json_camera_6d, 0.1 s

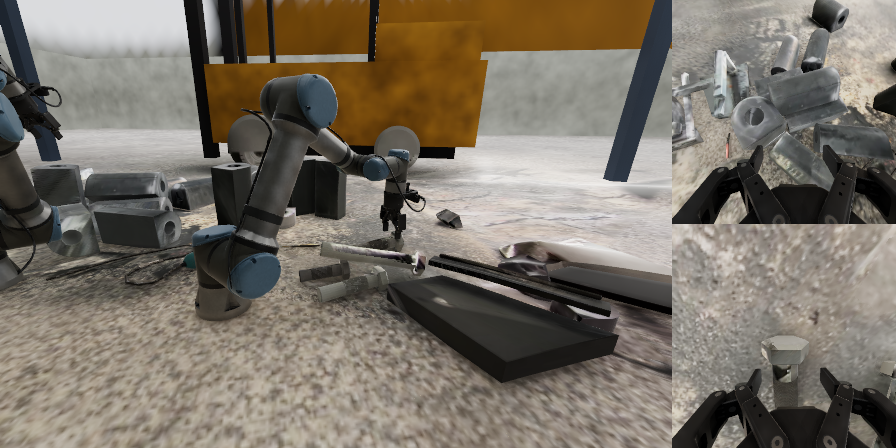R 214 43 1210, -1 94 33, 36 32 -88, 87. L -1091 -327 1192, 5 67 74, 99 6 -12, 88. Camera 509, 1 -94 -33
{"right": {"position": [0.214, 0.043, 1.210], "rotation": [0.935, -0.112, 0.337, 0.355, 0.315, -0.880], "gripper": 0.087}, "left": {"position": [-1.091, -0.327, 1.192], "rotation": [0.125, -0.743, 0.657, 0.991, 0.061, -0.119], "gripper": 0.088}}

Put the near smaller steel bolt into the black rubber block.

{"right": {"position": [0.213, 0.060, 1.215], "rotation": [0.936, -0.109, 0.335, 0.352, 0.315, -0.881], "gripper": 0.087}, "left": {"position": [-1.091, -0.327, 1.192], "rotation": [0.125, -0.743, 0.657, 0.991, 0.061, -0.119], "gripper": 0.088}}
